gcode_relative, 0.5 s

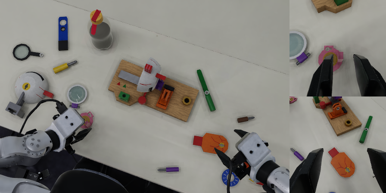R 246 -200 132, 41 71 -57, 86 -51 -1, 57. L 190 140 45, 58 -40 -71, -55 -83 2, 26. Camera 84 -55 941, 24 8 -97, 31 -95 0

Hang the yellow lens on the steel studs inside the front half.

T1 G91 G1 X0.0 Y0.0 Z0.0 A0.0 B0.0 C0.0 S57.3
T2 G91 G1 X2.8 Y-1.1 Z-5.6 A-0.1 B-0.1 C-0.3 S15.0
